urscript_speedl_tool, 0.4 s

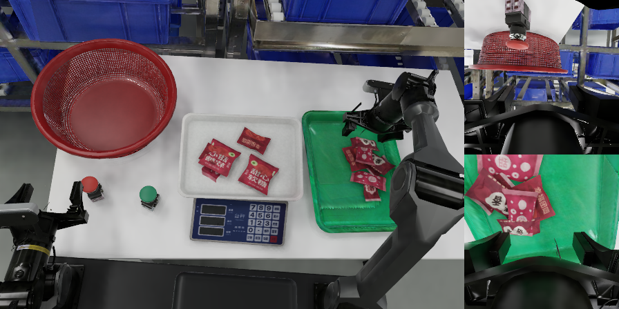R 418 759 411, 0 100 6, -99 -1 13, 81. L -301 708 221, -5 30 95, -100 5 -7, 86. Camera 857, 9 91 41, 100 -10 0

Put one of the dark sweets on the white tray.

speedl(in_tool([-0.019, -0.064, 0.092, 0.00, 0.10, -0.04]), a=5) # right
rq_move(11) # right
speedl(in_tool([0.000, 0.000, 0.000, 0.00, 0.00, 0.00]), a=5) # left
rq_move(0) # left
